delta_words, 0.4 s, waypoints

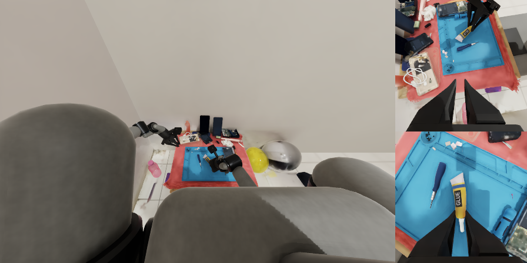R 91 646 351, -31 86 41, 86 7 50, 19. L -125 553 436, 60 79 -11, -18 1 -98, 16. Base. Camera 667, 0 71 71, 100 0 0

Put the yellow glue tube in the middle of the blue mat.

R right 1 down 3 away 2 tipaway 0 close 7 L right 0 close 1 B500500500
